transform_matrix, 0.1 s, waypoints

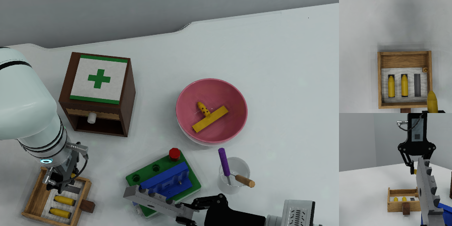R 236 -53 94, 42 87 -26, 90 -44 0, 18. L 334 134 116, 2 3 -100, 90 -43 1, 12. Camera 96 1 806, 42 -8 -90, -18 -98 0
right matrix: 0.113 0.900 0.422 0.236 0.235 -0.437 0.868 -0.053 0.965 0.001 -0.261 0.094; gripper: 0.018
left matrix: 0.433 0.901 0.023 0.334 0.900 -0.434 0.032 0.134 0.038 0.007 -0.999 0.116; gripper: 0.012

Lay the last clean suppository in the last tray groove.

right matrix: 0.122 0.898 0.423 0.236 0.228 -0.440 0.869 -0.053 0.966 -0.010 -0.259 0.094; gripper: 0.000
left matrix: 0.424 0.905 0.031 0.337 0.902 -0.425 0.075 0.145 0.081 -0.004 -0.997 0.051; gripper: 0.008
